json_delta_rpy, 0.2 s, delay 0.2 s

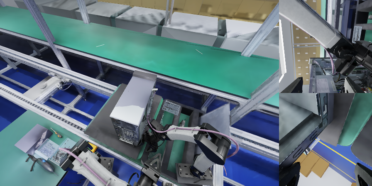R 102 16 66, -36 62 -70, -26 -79 -56, 69. L -6 -46 325, 86 -49 -12, -14 0 -99, 52. Camera -117 29 890, 64 4 -77, 7 -100 1

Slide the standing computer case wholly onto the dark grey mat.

{"right": {"position": {"x": -1.4, "y": -1.8, "z": -4.4}, "rotation": {"roll": 0.2, "pitch": -0.6, "yaw": -0.5}, "grip": 0.78}}
